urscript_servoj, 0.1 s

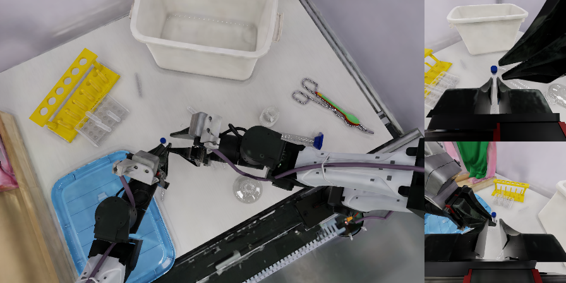R joints 43 82 28 52 -8 0, 291 -6 169, 64 77 -4, 77 -64 -1, 27. L joints -40 89 26 58 9 1, 302 18 127, 65 -75 -11, -76 -65 0, 10. Camera 141 -27 741, 19 -9 -98, -47 -88 -1
servoj([0.7440, 1.4387, 0.4884, 0.8999, -0.1381, -0.0029]) # right
rq_move(168) # right
servoj([-0.7030, 1.5603, 0.4455, 1.0041, 0.1584, 0.0222]) # left
rq_move(222) # left

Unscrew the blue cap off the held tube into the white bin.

servoj([0.7489, 1.4740, 0.5160, 0.9249, -0.1322, -0.0037]) # right
rq_move(165) # right
servoj([-0.7103, 1.5615, 0.4434, 1.0026, 0.1485, 0.0215]) # left
rq_move(255) # left
